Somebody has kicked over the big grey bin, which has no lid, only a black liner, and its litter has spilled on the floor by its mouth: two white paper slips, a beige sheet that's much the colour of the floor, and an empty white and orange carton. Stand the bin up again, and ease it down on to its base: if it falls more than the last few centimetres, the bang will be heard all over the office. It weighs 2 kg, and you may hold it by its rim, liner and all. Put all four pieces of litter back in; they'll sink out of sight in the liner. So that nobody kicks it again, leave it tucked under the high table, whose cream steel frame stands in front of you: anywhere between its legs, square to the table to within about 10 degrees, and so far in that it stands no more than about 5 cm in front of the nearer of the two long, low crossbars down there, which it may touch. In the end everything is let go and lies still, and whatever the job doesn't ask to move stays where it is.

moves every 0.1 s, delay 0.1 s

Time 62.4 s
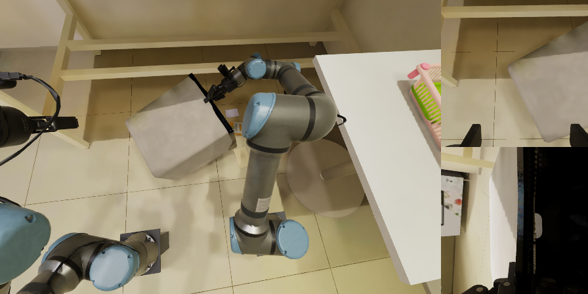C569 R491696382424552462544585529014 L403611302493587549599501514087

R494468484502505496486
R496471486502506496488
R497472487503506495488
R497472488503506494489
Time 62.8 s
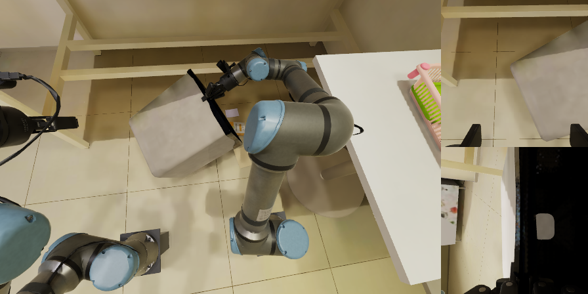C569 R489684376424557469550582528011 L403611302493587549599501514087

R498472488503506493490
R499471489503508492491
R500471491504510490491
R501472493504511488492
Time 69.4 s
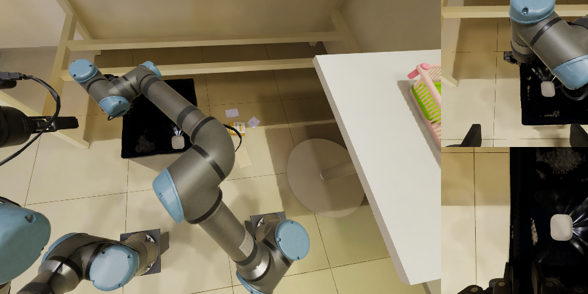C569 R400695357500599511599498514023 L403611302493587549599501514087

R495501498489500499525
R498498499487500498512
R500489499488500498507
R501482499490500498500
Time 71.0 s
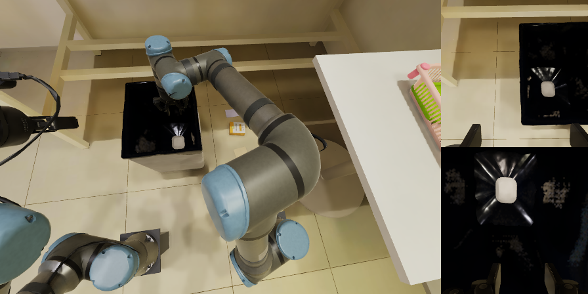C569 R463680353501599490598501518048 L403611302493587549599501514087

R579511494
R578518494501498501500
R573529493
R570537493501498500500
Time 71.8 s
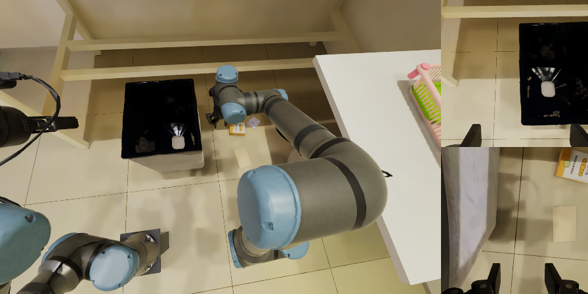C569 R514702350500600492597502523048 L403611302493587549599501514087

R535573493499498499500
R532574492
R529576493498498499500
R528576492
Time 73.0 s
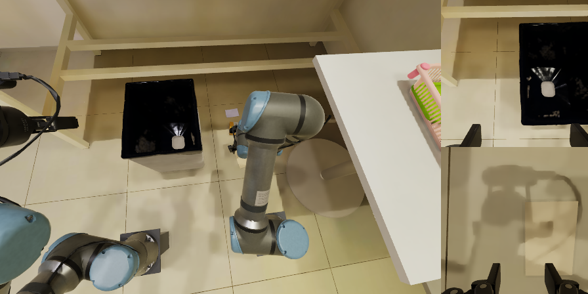C569 R545780345503600491596500529048 L403611302493587549599501514087

R506516497
R503507497
R500501498
R500500498
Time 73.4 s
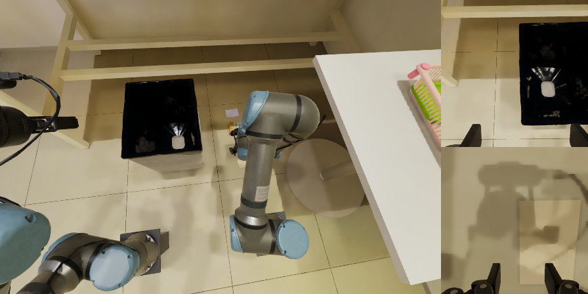C569 R548786344503600491596500529048 L403611302493587549599501514087

R500500498
R500501498
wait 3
R501508498
R501516498
R503529498
R503537498
R503537497
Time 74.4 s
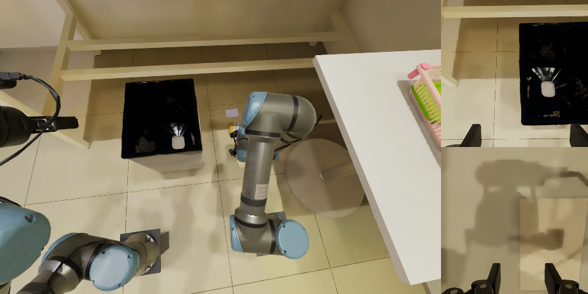C569 R548793343503599490596500530048 L403611302493587549599501514087

R502531497
R501523498
R501521498
R500512500500500500460
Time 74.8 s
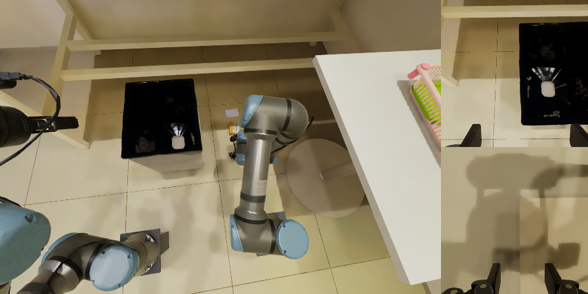C569 R549804342503599490596500530048 L403611302493587549599501514087

R500505501500500500460
R500499501500500500460
R501499501500500500470
R501499501500500500486
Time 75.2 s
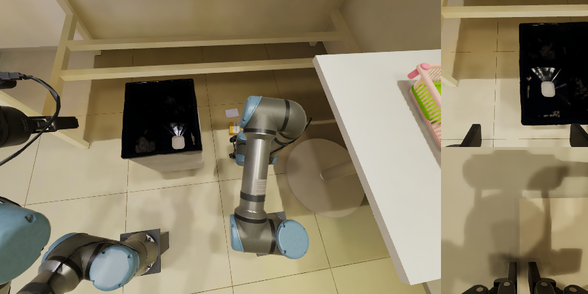C569 R549806342503599490596500530012 L403611302493587549599501514087

R500499501500500500492
R500499501500500500492
R500500501500500500492
hold
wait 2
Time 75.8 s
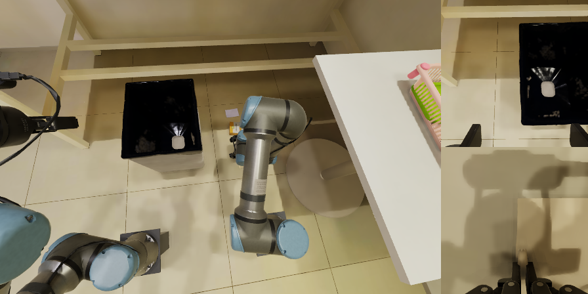C569 R549806342503599490596500530008 L403611302493587549599501514087

hold
R497491499
R494482499
R487462498
R483451498
R479438499501500499492
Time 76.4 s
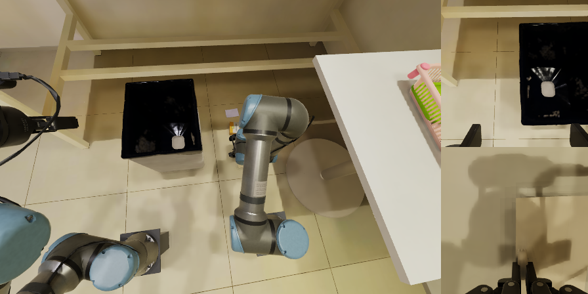C569 R546798341503599490596500530008 L403611302493587549599501514087

R478435500502500498492
R476430502503500496492
R475428503503500495492
R473426504504501494492
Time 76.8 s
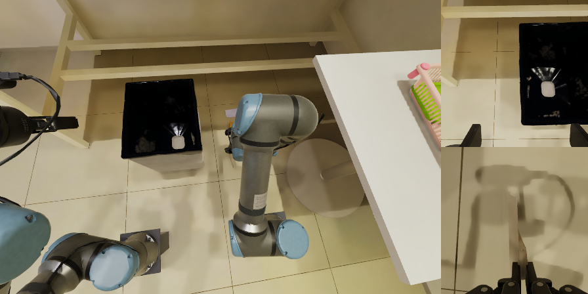C569 R538774341506599492595496530008 L403611302493587549599501514087

R473425503504501494492
R473425503504500494492
R474425504504500494492
R473425505505500494492
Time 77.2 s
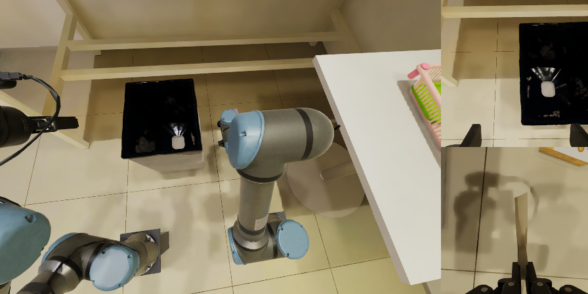C569 R528746342514599497595488529008 L403611302493587549599501514087

R473424505505501494492
R473424504504500493492
R473424504504500493492
R472426504504500494492
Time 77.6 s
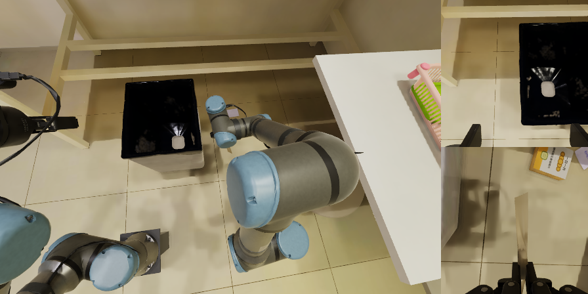C569 R519719344522597502594478527008 L403611302493587549599501514087

R471426504504501494492
R469427503504501494492
R466427503503500494492
R461430502502500494492
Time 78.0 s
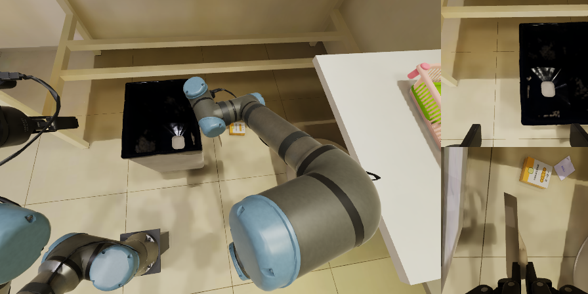C569 R508692345530595507592469526008 L403611302493587549599501514087

R457432501502500494492
R449441499500500495492
R443449498499500496492
R433474496495501498492
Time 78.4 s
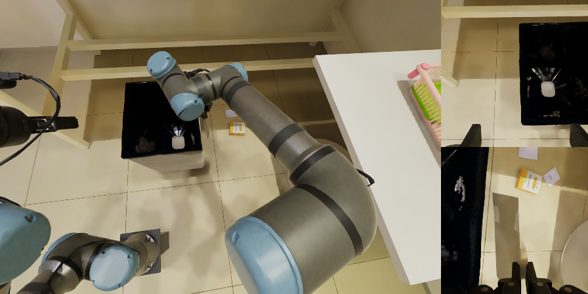C569 R491667345536593508589463525008 L403611302493587549599501514087

R427495493494501499492
R433530493493501500492
R443549495494500501492
R458568497494500502492
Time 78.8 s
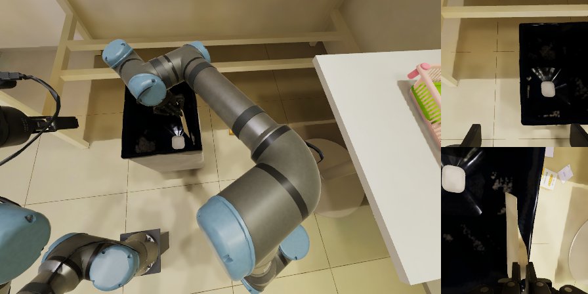C569 R466668343538593501589464527008 L403611302493587549599501514087

R464571498495500503492
R473576498496500502492
R477578498496500502492
R481579499496500502492
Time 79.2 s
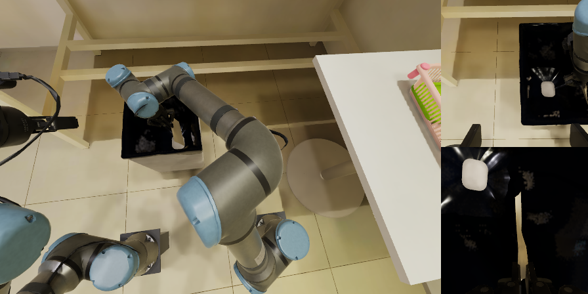C569 R454694342535594496590468529008 L403611302493587549599501514087

R482579499496500502492
R483580499497500502492
R484580498497500502492
R484580499497500503492
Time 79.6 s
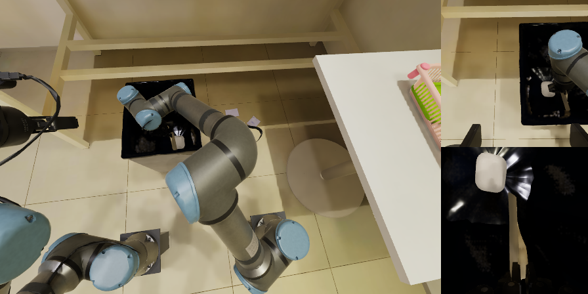C569 R447722342532594492591472530008 L403611302493587549599501514087

R484580499496500503492
R483580500496500503492
R483579499496500502492
R484573499497500502492
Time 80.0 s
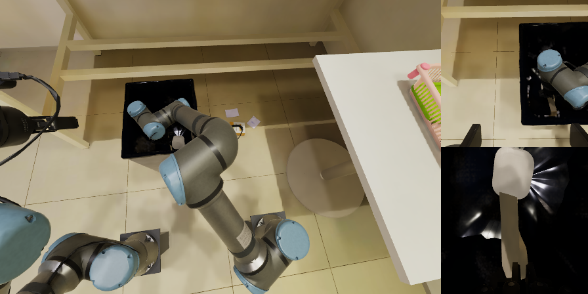C569 R441751342529595488592476531008 L403611302493587549599501514087

R486567499498499502492
R490550499
R493537498498500501492
R496517499
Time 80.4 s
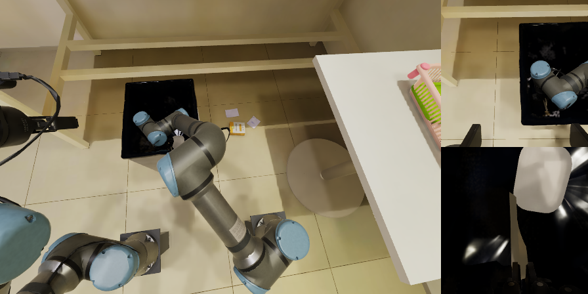C569 R437773342527595486592479532008 L403611302493587549599501514087

R499508499
hold
hold
hold
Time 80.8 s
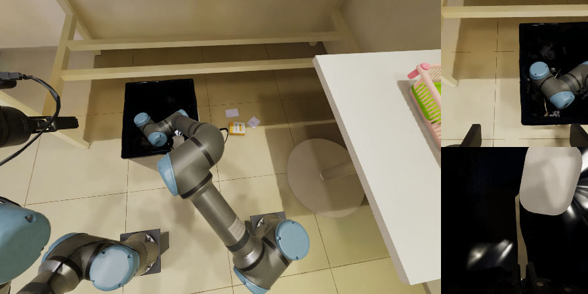C569 R436776342526595484593480532008 L403611302493587549599501514087

hold
hold
R500501500500500500524
R500500499500500500524
